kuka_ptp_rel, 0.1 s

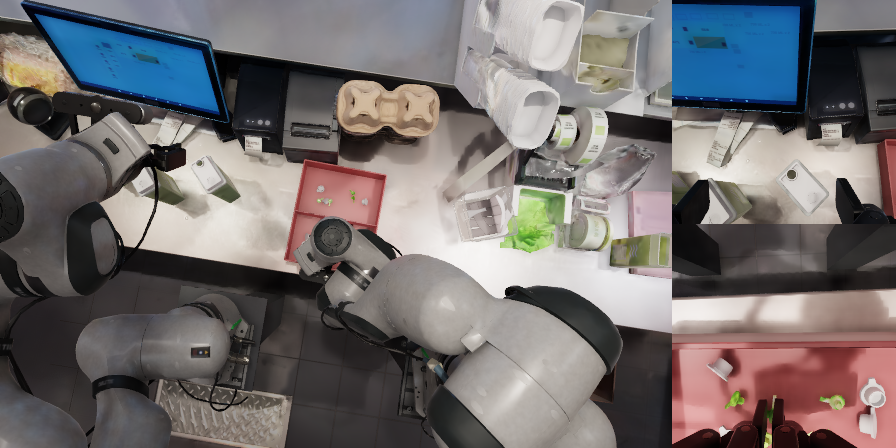R joints 43 12 9 -154 -10 165 -116, 238 27 29, 0 0 -100, 5 100 0, 8. L joints 8 -63 3 -162 -1 126 11, 348 366 395, 46 2 -89, 0 -100 -3, 89. Camera 183 15 1104, 11 2 -99, 16 -99 0

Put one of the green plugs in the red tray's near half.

R: PTP_REL {A1 0.26, A2 -0.01, A3 -0.20, A4 -0.04, A5 0.21, A6 0.03, A7 -0.15}
R: GRIP(0.4)
